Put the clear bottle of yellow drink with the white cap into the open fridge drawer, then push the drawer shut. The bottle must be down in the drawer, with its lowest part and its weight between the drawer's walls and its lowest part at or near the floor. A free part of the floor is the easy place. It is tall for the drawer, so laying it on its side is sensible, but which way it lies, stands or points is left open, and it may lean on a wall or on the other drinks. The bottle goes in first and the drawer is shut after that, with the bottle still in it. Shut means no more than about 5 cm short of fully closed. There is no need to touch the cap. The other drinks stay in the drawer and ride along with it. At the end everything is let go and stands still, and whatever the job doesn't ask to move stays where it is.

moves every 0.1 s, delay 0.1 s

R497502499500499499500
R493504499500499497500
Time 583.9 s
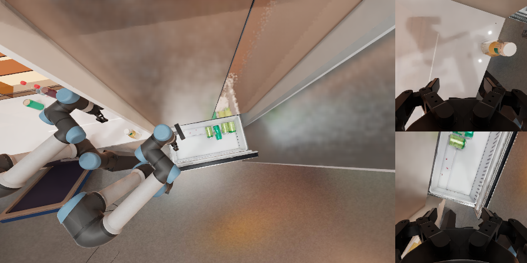C579 R461731278501600499546499411085 L344734321499600499545499411085

R478512495501496491500
R466520491501493486500
R452529487503490482500
R448532485505489481500
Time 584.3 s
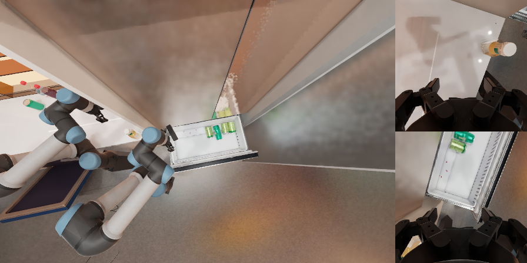C579 R453735276514599501551494414085 L344734321499600499545500411085

R445534486508488482500
R447534488510487484500
R447534494511486487500
R448533497512485488500
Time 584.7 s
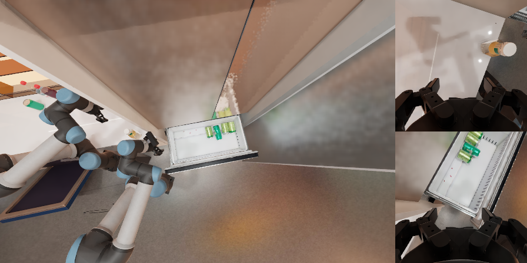C579 R431748272536592518564490423085 L344734321499600499545500411085

R446531502513484490500
R445531505514483491500
R442529506514483492500
R441529505515482492500
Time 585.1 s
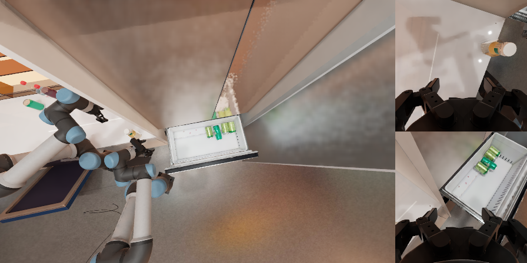C579 R411758274540581542577495437085 L344734321499600499545500411085

R440525503515482493500
R442523501515482494500
R442520501515484494500
R443519501515485494500
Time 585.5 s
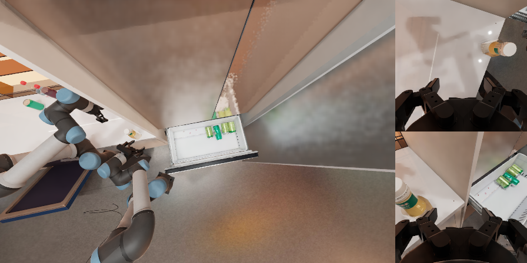C579 R391764276535569564588499453085 L344734321499600499545500411085

R446518503515487494500
R449516505514488495500
R461513505511491496500
R470510504508494497500
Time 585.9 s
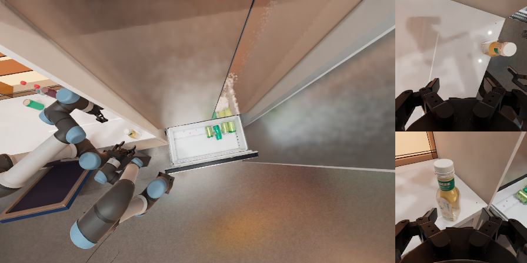C579 R369771278526551582595500469085 L344734321499600499545500411085

R485506502505497498500
R492504501503498499500
R499502500
R499502499
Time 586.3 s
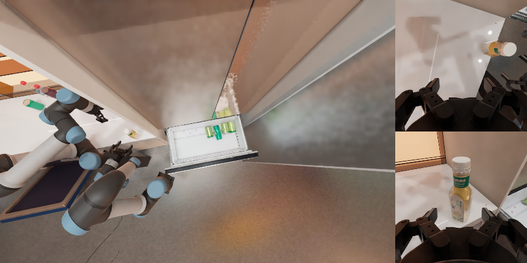C579 R365772279524547585596501472085 L344734321499600499545500411085

R500502499
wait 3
R502503503499501499500
R503505507499502499500
R508513521500504500500
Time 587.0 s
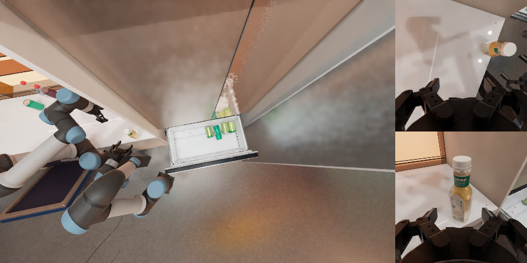C579 R366773280525547585596500471085 L344734321499600499545500411085

R512519532500505500500
R515524541500504500500
R515523541
R512518533
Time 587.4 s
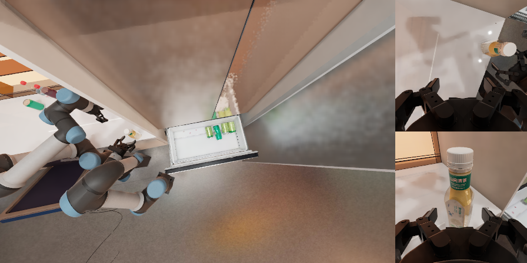C579 R370780293529547583594500467085 L344734321499600499545500411085

R509513524
R504506512
R503504506
R501501502500500500460
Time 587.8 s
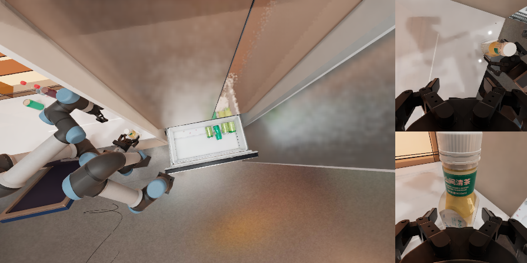C579 R372784299529547583594500467085 L344734321499600499545500411085

R501501502500500500460
R500500501500500500460
R501500501500500500460
R501500501500500500460
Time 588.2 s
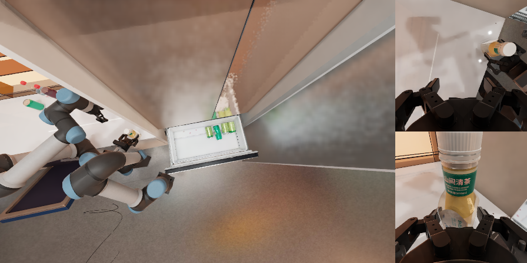C579 R372784299529547583595500467066 L344734321499600499545500411085

R501500501500500500460
R500500500500500500460
hold
R500499500
R499498500
R499490499
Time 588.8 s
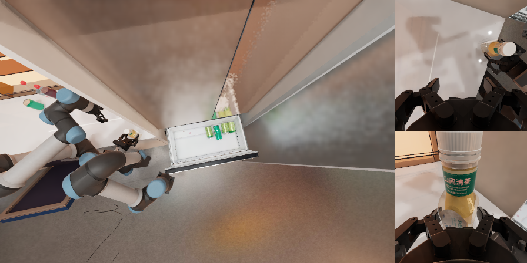C579 R373784299529547583595500467066 L344734321499600499545500411085

R498482498
R511474487499504502490
R525471476497508503490
R546479463495514504490
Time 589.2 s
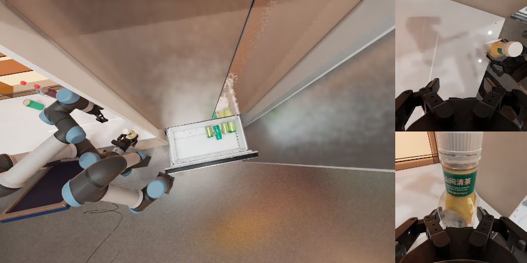C579 R375778297531548582594500465066 L344734321499600499545500411085

R556489459494516505490
R565503458492519505490
R566510460491520505490
R567517469489522504490
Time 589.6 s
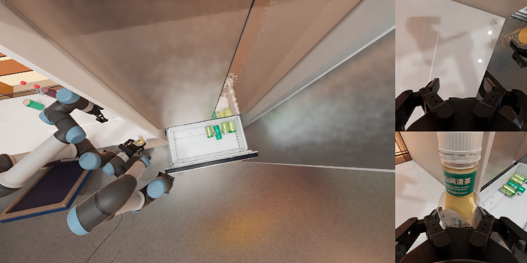C579 R395775282544557569584501446066 L344734321499600499545500411085

R568520476487523504490
R567521487484522504490
R565521491482520505490
R561520497482516506490
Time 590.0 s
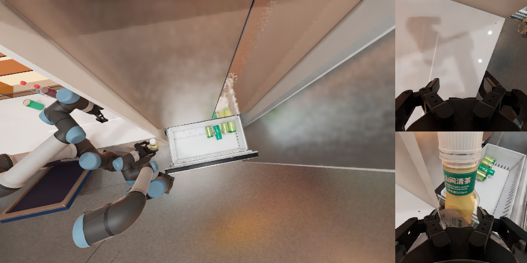C579 R420782274557570543566493425066 L344734321499600499545500411085

R560519499482513508490
R559520504482509510490
R558521508481506512490
R556525513481503516490
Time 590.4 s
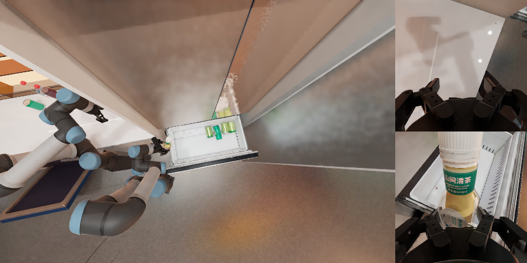C579 R442790275553583516555481419066 L344734321499600499545500411085

R555529516481502520490
R550537517482501525490
R544542516482500528490
R533549514484500531490
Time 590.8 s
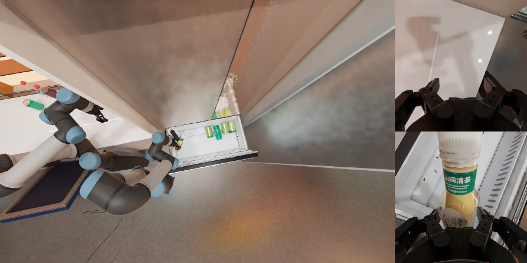C579 R461802280528596493559477423066 L344734321499600499545500411085

R526552512485501532490
R516554510487501533490
R511553510489501533490
R506543508492501526490
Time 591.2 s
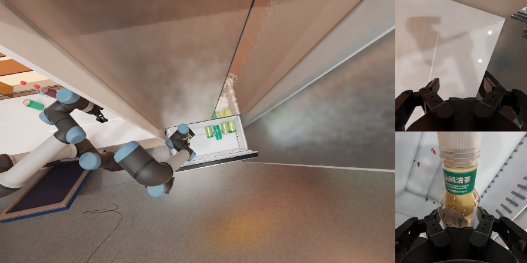C579 R470821284487596475566489426066 L344734321499600499545500411085

R504533507494501520490
R501517504497500510490
R501509503499500506490
R500502501
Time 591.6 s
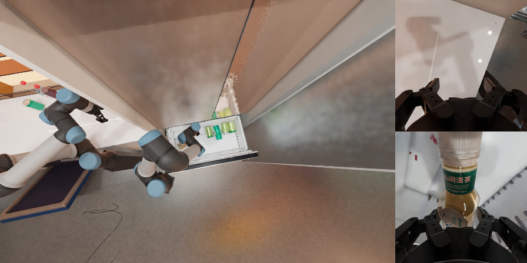C579 R471832286466589469566500425066 L344734321499600499545500411085

hold
hold
hold
R500504500
R500507500
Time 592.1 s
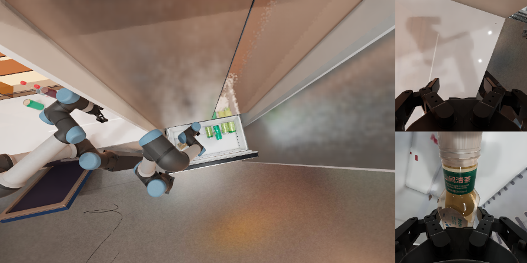C579 R471833287465588469566500425066 L344734321499600499545500411085

R500521500
R500531500
R500541500
R500541500
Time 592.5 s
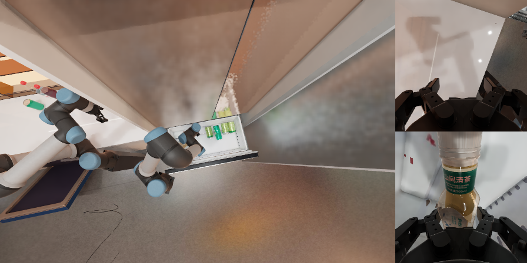C579 R471841286465588469566500425066 L344734321499600499545500411085

R500536501
R500529501
R501519501
R501514500
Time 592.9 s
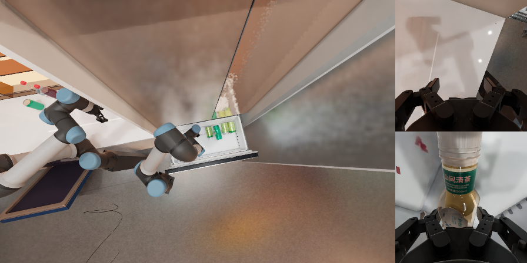C579 R471853286464588469566501425066 L344734321499600499545500411085

R501507501
R501504501
hold
hold
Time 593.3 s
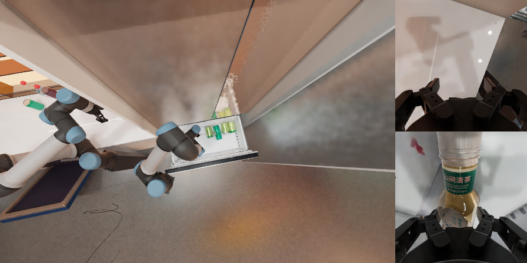C579 R471856287464588469566501425066 L344734321499600499545499411085

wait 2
R500500500500500500515
R500500500500500500515
R500500500500500500515
R500500500500500500510
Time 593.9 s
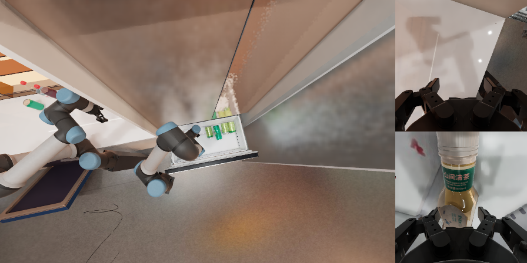C579 R471856287465588469566501425080 L344734321499600499545499411085

hold
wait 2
R500498500
R501496500
R503485503
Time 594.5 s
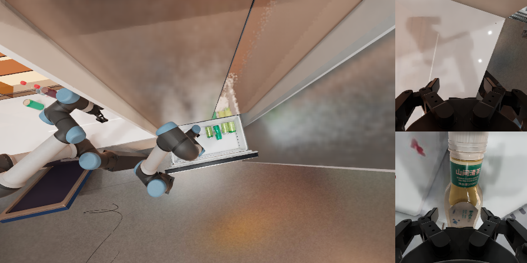C579 R471856287465588469566501425081 L344734321499600499545499411085

R504474505
R512453505501499500500
R518440503503498500500
R529433496508494501500
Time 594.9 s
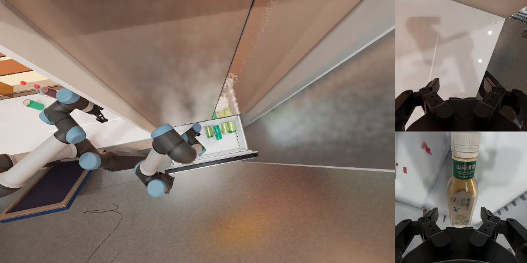C579 R475841288465588470567502426081 L344734321499600499545499411085

R534435489512492502500
R540439481515489502460
R541442478516489501460
R542447473517487500460
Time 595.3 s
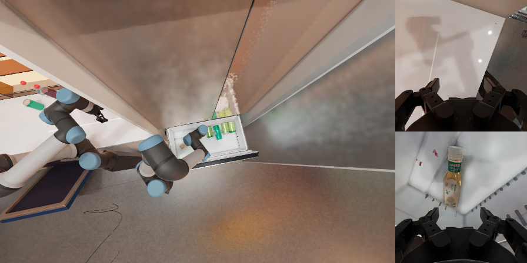C579 R487821284466592479574513435071 L344734321499600499545499411085

R542449471518487500460
R542454467519486499460
R542457464520487498462
R540464459520487497476
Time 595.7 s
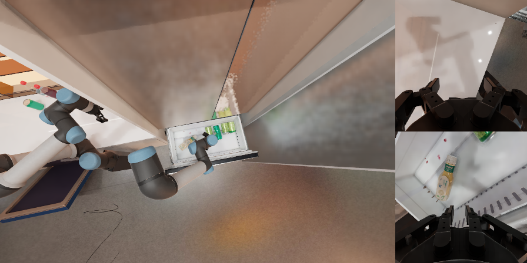C579 R505802271469595498586527456009 L344734321499600499545499411085

R539470456520487497491
R536482452521487496500
R535490449521487496500
R530504448522488495500
